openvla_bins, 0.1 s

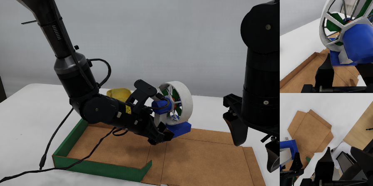R 203 101 394, 16 85 51, 41 41 -81, 64. L 55 92 585, 70 32 64, 53 37 -77, 64. Camera 435, 0 -89 -45

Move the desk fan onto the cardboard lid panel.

128 128 128 128 128 128 166 141 134 120 127 134 130 59
